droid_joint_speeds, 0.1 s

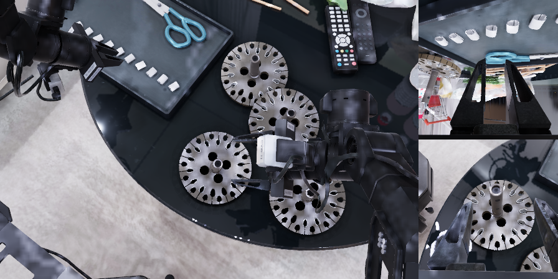R joints 30 150 -117 38 56 -90, 342 55 136, -37 80 -48, 84 51 21, 61. L joints 16 131 -37 -43 -28 -150, 392 377 74, 58 -26 -77, 41 91 0, 18. Camera 142 -25 777, 29 21 -93, 58 -82 0

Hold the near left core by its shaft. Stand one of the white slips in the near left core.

[0.00, 0.03, 0.02, -0.06, 0.00, 0.00, 0.41, -0.02, 0.13, -0.05, -0.09, 0.01, -0.01, 0.82]
